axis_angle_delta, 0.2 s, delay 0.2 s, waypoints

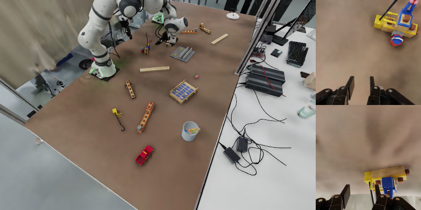R 224 -41 89, -71 3 -70, 0 -100 -4, 49. L -35 -107 108, 24 13 -96, 60 -80 4, 31. Camera 850 -1135 850, -29 50 -82, 87 49 -1

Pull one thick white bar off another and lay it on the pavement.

right position: 1.1 2.9 0.4; rotation: 0.06 -0.11 -0.99 13.5; gripper: 4.9
left position: 2.8 6.9 1.0; rotation: -0.41 0.24 0.88 13.3; gripper: 3.1
